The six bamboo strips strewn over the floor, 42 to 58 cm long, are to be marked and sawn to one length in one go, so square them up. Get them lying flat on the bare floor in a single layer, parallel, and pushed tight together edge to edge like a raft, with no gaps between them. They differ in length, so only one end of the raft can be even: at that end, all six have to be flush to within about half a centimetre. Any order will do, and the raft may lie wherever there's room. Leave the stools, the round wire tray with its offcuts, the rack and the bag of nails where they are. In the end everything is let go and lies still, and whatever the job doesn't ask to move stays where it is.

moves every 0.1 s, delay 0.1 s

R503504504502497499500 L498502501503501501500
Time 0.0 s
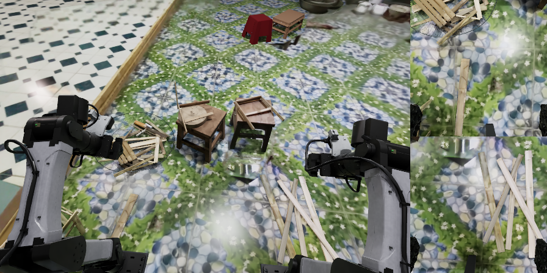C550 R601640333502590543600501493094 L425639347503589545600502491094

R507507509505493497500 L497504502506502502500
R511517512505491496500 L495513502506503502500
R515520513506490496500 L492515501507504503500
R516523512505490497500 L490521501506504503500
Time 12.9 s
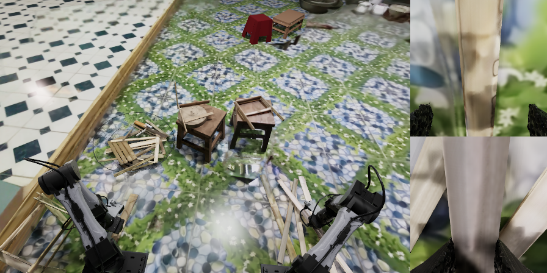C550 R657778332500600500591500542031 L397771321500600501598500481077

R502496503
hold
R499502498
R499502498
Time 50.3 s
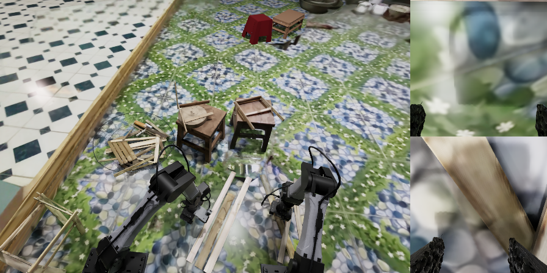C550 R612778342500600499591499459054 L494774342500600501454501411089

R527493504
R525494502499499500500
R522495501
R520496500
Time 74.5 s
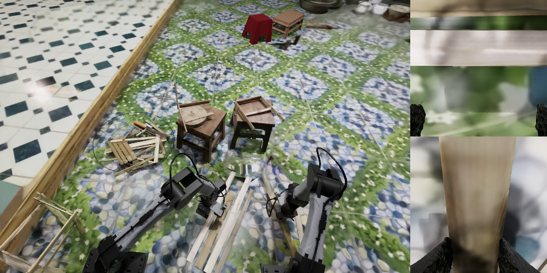C550 R615778341501600500599499516038 L514777350500600500454500411089

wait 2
R501501502
R501501502
R501501502
hold
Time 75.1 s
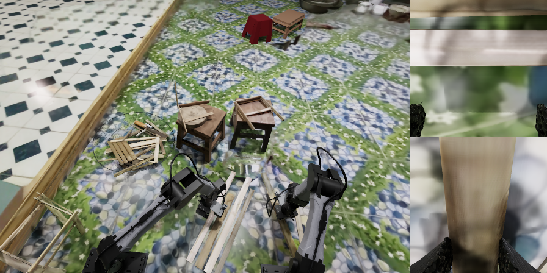C550 R615778341501600500599499516038 L514777350500600500454500411089

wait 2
R499501498
R499501498
R492500501498506500490
R485499503496512501490
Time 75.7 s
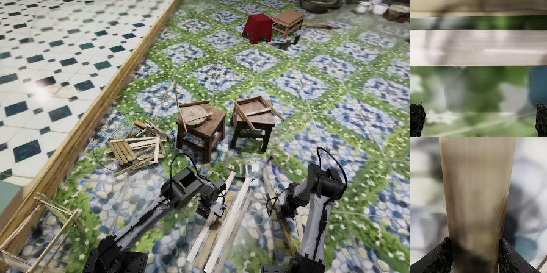C550 R615778341501600500599499516038 L514777350500600500454500411089

R477498510496516501490
R470498515495517501490
R465498518496520501490
R464500517496523500490
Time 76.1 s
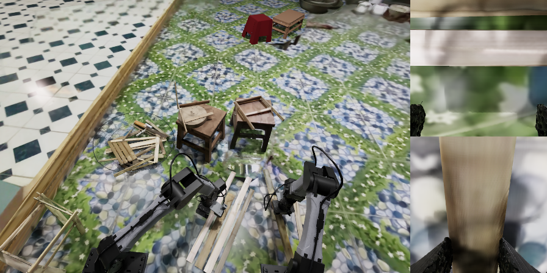C550 R610776349500600500600500502038 L514777350500600500454500411089

R462502514496526500490
R461505512497528500490
R459506509500529501490
R458507505502530501490
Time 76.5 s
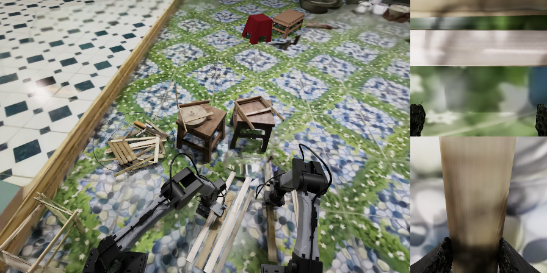C550 R601774357501600502599500483038 L514777350500600500454500411089

R460506498504526502490
R462503496507522502490
R466503486507517502490
R469499485508514502490
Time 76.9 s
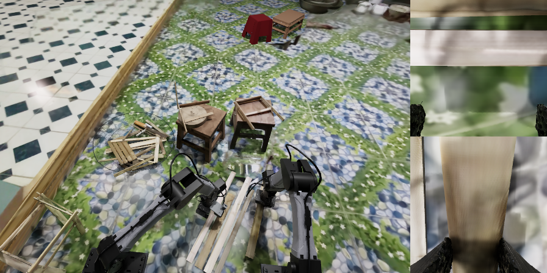C550 R589776355501600502593500463038 L514777350500600500454500411089

R471495487509511502490
R472493489510510502490
R474496487508508502490
R475499481506506502490
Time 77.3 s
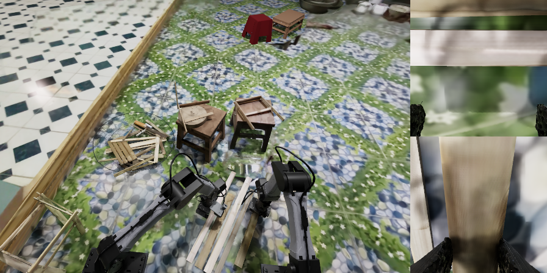C550 R581777344501600502589500455038 L514777350500600500454500411089

R482499490505505502490
R483500487503503501490
R483501485502501501490
R481502480501500501490
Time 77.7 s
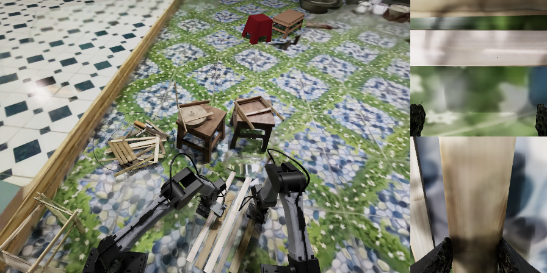C550 R576778336501600502588500452038 L514777350500600500454500411089

R481502477499499501490
R483503482
R484504488
R486506490
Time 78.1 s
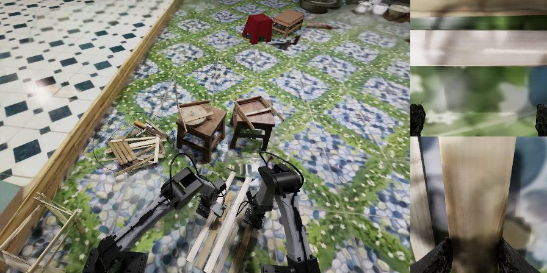C550 R571778330501600500589499455038 L514777350500600500454500411089

R487508490
R490510490
R493512489
R495514488
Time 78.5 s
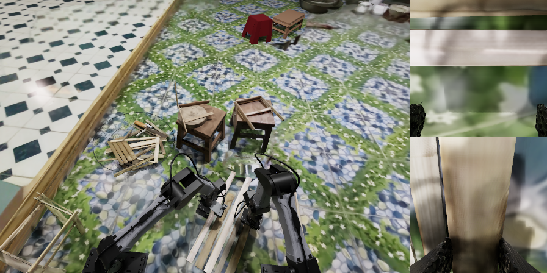C550 R569779330501600502589500454038 L514777350500600500454500411089

R495514489
R495514492
R494514495
R494514497
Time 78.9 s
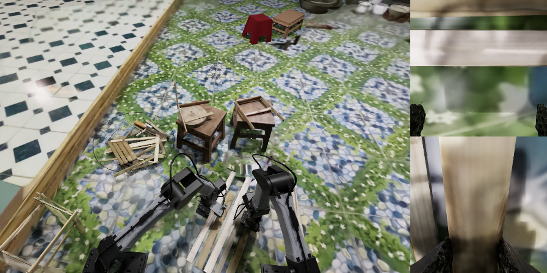C550 R569782328501600500589499454038 L514777350500600500454500411089

R495514496
R495511495
R495509494
R495507494
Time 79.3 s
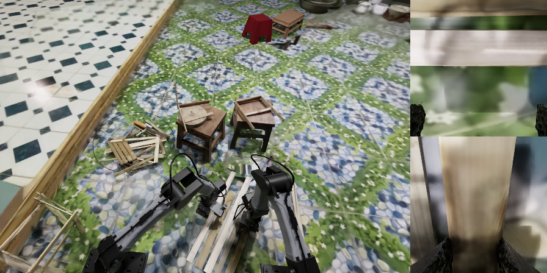C550 R569784329501600501589500454038 L514777350500600500454500411089

R495506494
R496506494
R496506494
R497505494
R498503496
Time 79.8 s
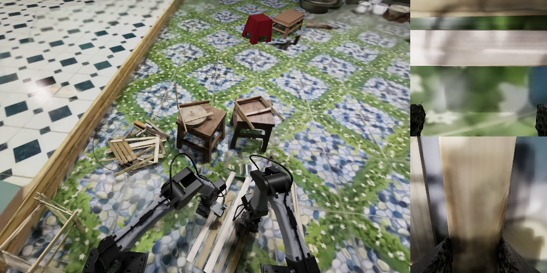C550 R568785328501600501589500454038 L514777350500600500454500411089

R499501499
hold
R500500498
R500500497
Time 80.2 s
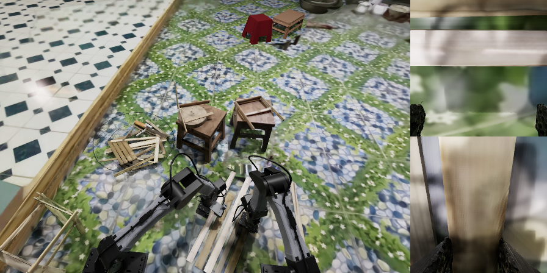C550 R568785328500600502588500453038 L514777350500600500454500411089

R500501497
R500500498
hold
hold
hold
R500500499
R500500498
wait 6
R500500499500500500514
R500500500500500500508
hold
hold
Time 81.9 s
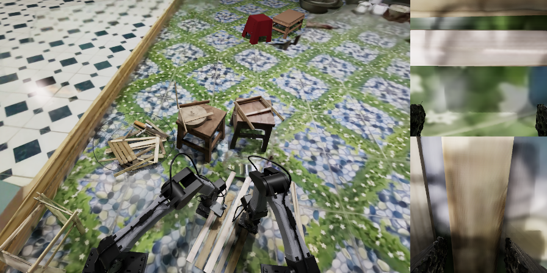C550 R567785328500600501588500453046 L514777350500600500454500411089

R499497502
R499495503
R498489505
R497483507501500500500
R497477508
R496471510
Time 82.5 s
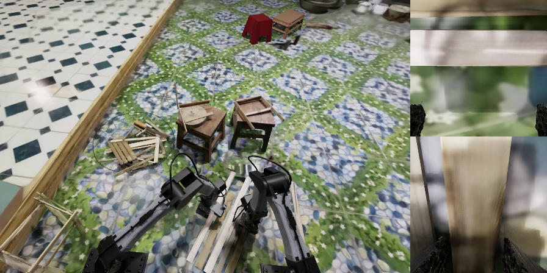C550 R567784327500600501588500453046 L514777350500600500454500411089

R507478509501495500500
R518487506500489499500
R531494502499486499500
R541495504498485499500
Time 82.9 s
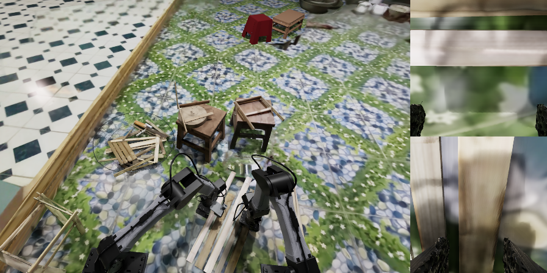C550 R570780329500600502591501459046 L514777350500600500454500411089

R544495506499485499500
R543494507499485499500
R542494506498485500505
R543494504498486500505
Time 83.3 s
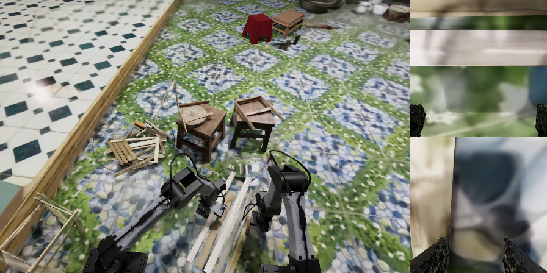C550 R583780329501600501594500466047 L514777350500600500454500411089

R544493503497487500500
R543493505497487500500
R542493508498488501500
R543492509498488501500
